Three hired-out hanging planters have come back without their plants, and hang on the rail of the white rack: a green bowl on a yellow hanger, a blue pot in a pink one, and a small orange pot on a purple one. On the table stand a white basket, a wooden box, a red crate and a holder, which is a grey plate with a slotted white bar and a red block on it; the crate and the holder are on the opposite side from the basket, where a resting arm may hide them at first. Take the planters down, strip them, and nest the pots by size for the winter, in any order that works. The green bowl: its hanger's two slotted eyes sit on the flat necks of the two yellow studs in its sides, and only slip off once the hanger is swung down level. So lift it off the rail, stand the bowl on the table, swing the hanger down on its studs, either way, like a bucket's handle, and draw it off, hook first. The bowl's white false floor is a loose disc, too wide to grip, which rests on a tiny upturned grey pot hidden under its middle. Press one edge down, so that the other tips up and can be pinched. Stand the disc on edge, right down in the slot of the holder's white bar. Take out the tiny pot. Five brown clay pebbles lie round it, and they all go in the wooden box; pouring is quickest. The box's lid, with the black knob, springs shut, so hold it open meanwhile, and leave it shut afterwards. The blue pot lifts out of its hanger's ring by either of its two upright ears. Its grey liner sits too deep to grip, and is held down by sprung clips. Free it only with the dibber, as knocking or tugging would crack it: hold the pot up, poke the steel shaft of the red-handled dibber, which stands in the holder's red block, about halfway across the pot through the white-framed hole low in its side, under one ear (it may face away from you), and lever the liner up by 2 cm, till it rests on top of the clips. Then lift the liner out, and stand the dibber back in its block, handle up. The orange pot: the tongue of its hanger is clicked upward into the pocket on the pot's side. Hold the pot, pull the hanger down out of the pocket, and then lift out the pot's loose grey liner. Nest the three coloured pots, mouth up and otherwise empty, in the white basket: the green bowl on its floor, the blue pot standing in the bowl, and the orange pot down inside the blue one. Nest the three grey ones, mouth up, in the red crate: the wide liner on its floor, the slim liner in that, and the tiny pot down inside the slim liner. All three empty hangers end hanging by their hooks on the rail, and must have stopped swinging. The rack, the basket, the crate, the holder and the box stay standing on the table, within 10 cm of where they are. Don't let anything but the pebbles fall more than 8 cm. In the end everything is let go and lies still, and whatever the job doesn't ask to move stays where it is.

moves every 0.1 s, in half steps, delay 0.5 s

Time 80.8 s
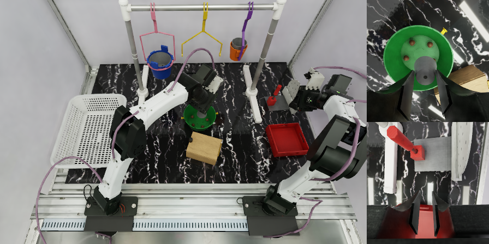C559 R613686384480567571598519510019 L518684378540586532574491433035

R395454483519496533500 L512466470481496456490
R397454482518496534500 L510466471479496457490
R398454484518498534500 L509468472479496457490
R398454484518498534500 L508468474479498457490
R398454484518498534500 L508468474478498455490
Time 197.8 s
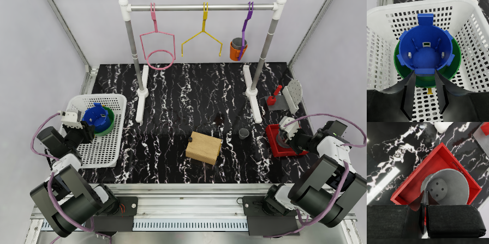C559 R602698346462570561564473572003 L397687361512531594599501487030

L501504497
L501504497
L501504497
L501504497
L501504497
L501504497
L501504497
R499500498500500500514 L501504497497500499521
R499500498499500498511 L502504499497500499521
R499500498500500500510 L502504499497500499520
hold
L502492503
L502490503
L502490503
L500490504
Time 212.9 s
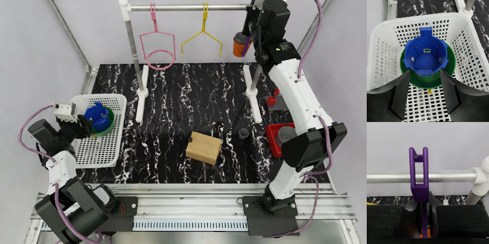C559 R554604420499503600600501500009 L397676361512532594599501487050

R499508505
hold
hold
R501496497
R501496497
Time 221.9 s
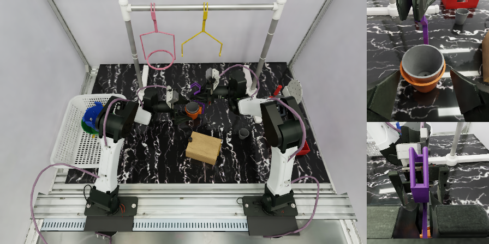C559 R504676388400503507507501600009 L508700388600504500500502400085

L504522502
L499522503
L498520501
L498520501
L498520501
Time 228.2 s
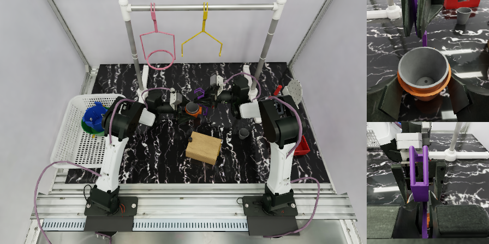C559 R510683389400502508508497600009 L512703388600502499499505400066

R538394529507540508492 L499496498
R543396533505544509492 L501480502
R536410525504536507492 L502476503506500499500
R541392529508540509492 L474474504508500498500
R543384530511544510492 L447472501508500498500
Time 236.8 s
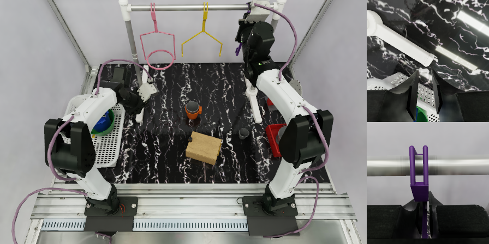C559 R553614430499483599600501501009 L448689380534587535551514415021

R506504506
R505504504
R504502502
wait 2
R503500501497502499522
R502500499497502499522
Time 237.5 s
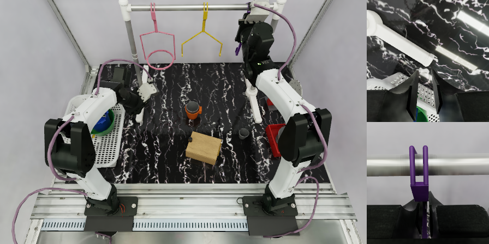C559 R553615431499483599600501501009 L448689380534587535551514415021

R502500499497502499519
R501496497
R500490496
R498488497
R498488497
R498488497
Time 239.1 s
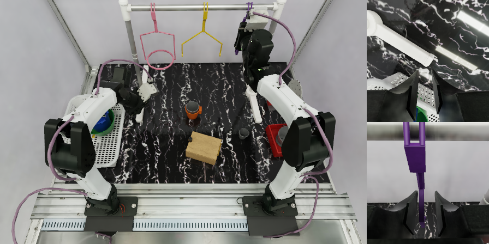C559 R554622424499491600600499501040 L448689380534587535551514415021

R471584420459492489500
R472584417459492489500
R474580418460492491500
R475580415460492491500
R476582412457492490500
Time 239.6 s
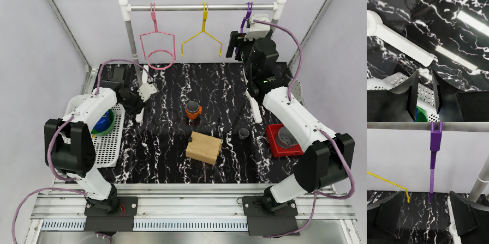C559 R548622408493499600600498507080 L448689380534587535551514415021

R479582413459492489500
R475586415456492489500
R474590418456492489500
R479584429461492488500
R473586439460490487500
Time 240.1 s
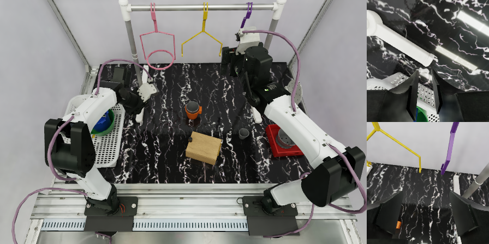C559 R541632395487520597599495515080 L448689380534587535551514415021

R468586449460488487500
R470574462464490491500
R457578479463486489500
R451584487462484490500
R451574492467484492500
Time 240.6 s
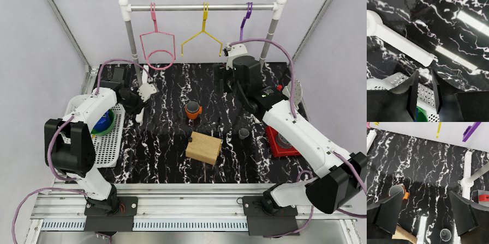C559 R535644383482541589597493523080 L448689380534587535551514415021

R446580499467480492500
R446578507467480492500
R443574518468478493500
R441578521467476492500
R441582519466476490500
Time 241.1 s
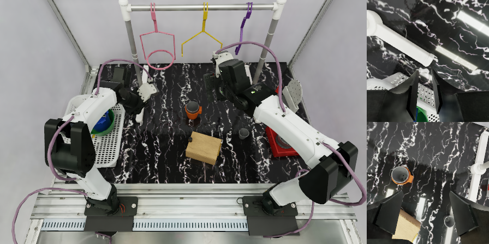C559 R528656380480559578595492531080 L448689380534587535551514415021

R446576515468476489500
R460558507474480492500
R468552498476480491500
R474544495479482492500
R473540497480484493500
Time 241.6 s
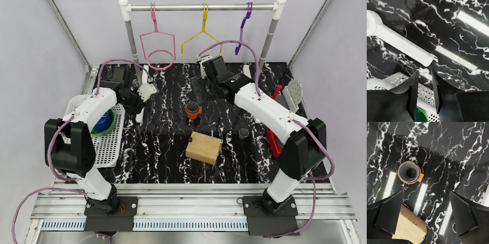C559 R518669386476573564591495541080 L448689380534587535551514415021

R476544495482484492500
R482544490482486492500
R486536488484488493500
R486530488485488495500
R485526490486488496500
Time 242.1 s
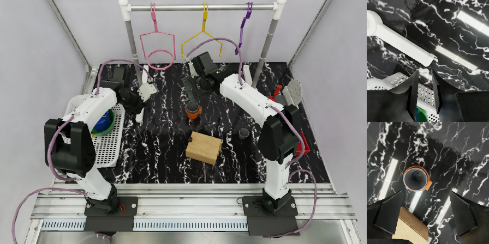C559 R511676391473580554588497548080 L448689380534587535551514415021

R485528490486488496500
R487530489488490495500
R492528486488492495500
R495524484490492494500
R495518484491492496500
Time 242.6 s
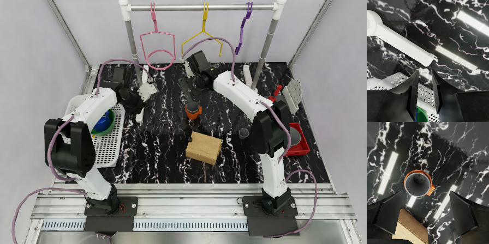C559 R509680393473583548586498551080 L448689380534587535551514415021

R495514484494492497500
R495516484494494497500
R495516484494494497500
R496516486494494497500
R497514488494496497500
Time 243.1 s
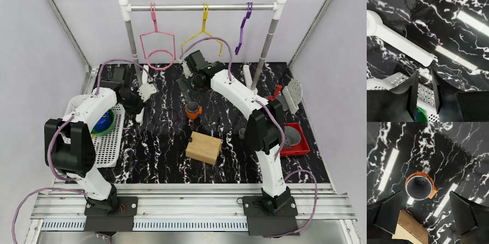C559 R508682394473585546585498553080 L448689380534587535551514415021

R499512491
R501506497
hold
R501496502
R499496503
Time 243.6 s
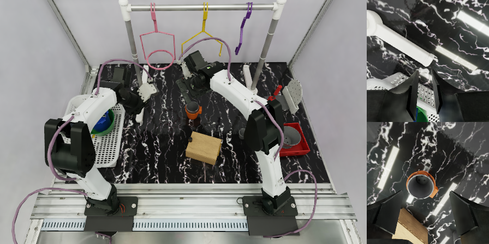C559 R507683392473586543584499555080 L448689380534587535551514415021

R499496503
R499496503
R499496503
R499496503
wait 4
R498516492
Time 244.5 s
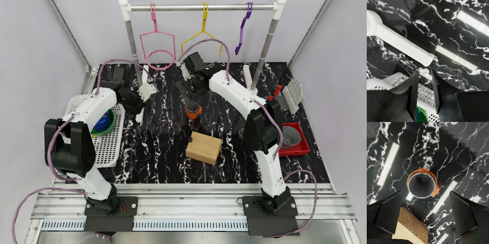C559 R507684392473587542583499555080 L448689380534587535551514415021

R494528485
R494530485
R494530490
R492516502506502506500
R495514508507502508500
R497508506507502508500
R497502506507502508500
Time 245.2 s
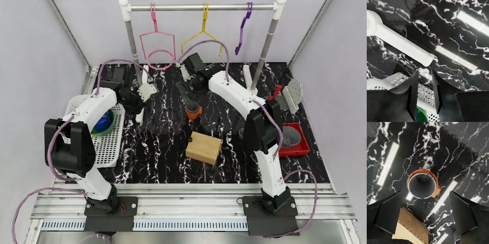C559 R507688389474588539583499556080 L448689380534587535551514415021

R495498508509502507500
R497500506508504505500
R499502505506504506500
R498502504506502506500
R498500504506502506500
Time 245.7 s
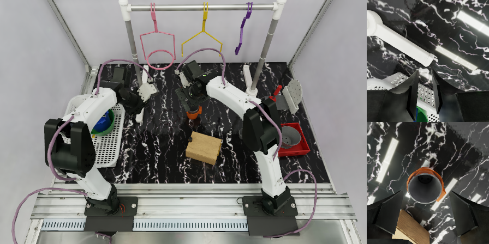C559 R507694389474588539582499557080 L448689380534587535551514415021

R499496503505502504500
R498490504506502506500
R499488503505502504500
R499488503505502504500
R501490502505502504500
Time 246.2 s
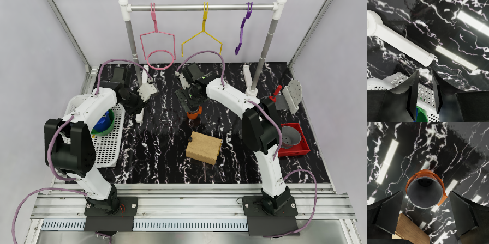C559 R506696389474588540583499556080 L448689380534587535551514415021

R501488502505502504500
R500486500505502504500
R498476504505502504500
R496474505505502504500
R498482504
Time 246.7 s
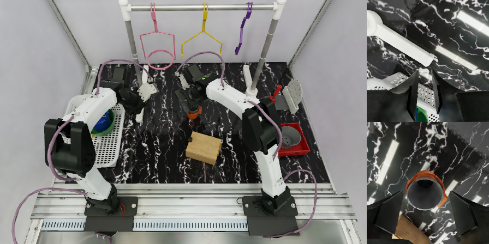C559 R506697389474588540583499556080 L448689380534587535551514415021

R499492503
hold
hold
hold
hold
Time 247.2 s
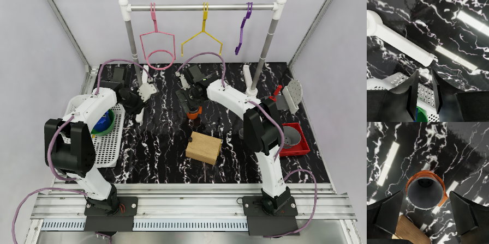C559 R506696389473587542583500556080 L448689380534587535551514415021

hold
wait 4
R502504499
R502504499
R502504499500500500464
R502506499499500498464
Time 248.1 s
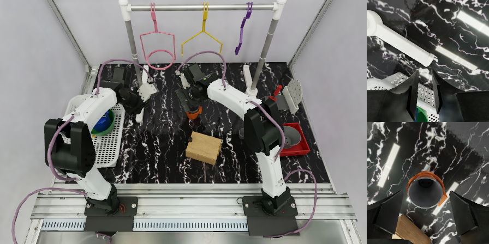C559 R506695390472586542583500555080 L448689380534587535551514415021

R502506499499500498474
R501506497499500498486
R502506499499500498486
R502506499499500498486
R502506499
R502506499
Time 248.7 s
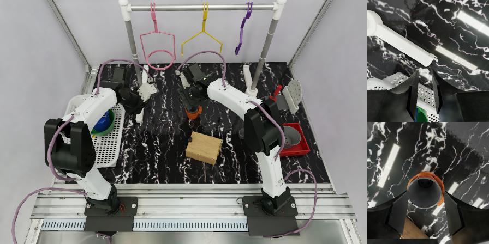C559 R506694390472586542583500555059 L448689380534587535551514415021

R502482499
R503458498
R502436499
R502426499
R506428494
R509434488495500496490
R532444479492504495490
R551454472491506493490
R554476470489506493490
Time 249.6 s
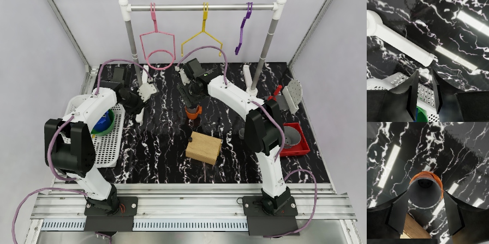C559 R505686391471585544583500555059 L448689380534587535551514415021

R571470467492510495490 L528494500
R586460468499514498490 L557486501
R597460464502516499490 L581480503
R573466473503512501490 L570478505
R569472480505512501490 L568480509
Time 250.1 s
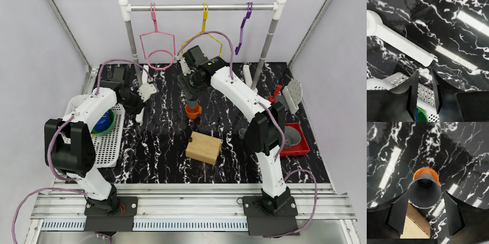C559 R508675389472586543584500555059 L448689380534587535551514415021

R569482480503514501490 L562484507499492503500
R584488473502516499490 L580482509499492503500
R565482485505512501490 L565484508499494503500
R568476485506512503490 L566488505500492500500
R569478483508512502490 L564490506499490503500
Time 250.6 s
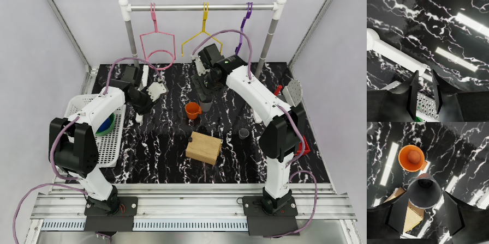C559 R522669384476587544587500548059 L460686379536587534548514413021

R582484477505514501490 L580490509499492503500
R592486475504516500490 L596494508501494502500
R592484475505514501490 L596498506500494500500
R589488473504514500490 L589502505500490500500
R588494471503512501490 L588506508500490500500
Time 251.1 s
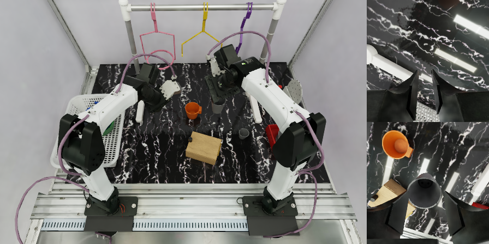C559 R535668379480587545591499541059 L472684380535587534549514414021

R585498471503512501490 L588510508503490501500
R584502469501510502490 L590514507503490501500
R557504478 L562510507503490501500
R555506479501506502490 L563510509502490499500
R557510475501506502490 L566510510502490499500
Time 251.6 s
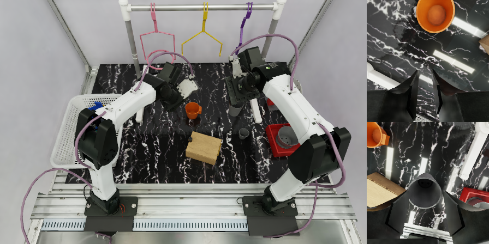C559 R554665374487587548596498528059 L491684380535588533547514413021

R572516469499508503490 L584510513503490498500
R558508477501506502490 L569512506504494500500
R558504480504506502490 L539508500503494501500
R557508478502506503490 L510502501501492502500
R572516472499508503490 L502492511503492501500
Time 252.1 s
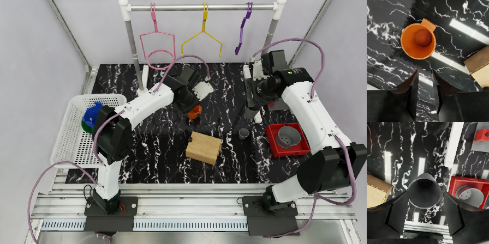C559 R568665369492587549598498519059 L504687380535588533549513414021

R556512481501506502490 L502492511504494500500
R553510480501504502490 L501494513504494500500
R556512476502504503490 L501500509503494501500
R570514473500506504490 L502500508
R557512478501506502490 L503500505
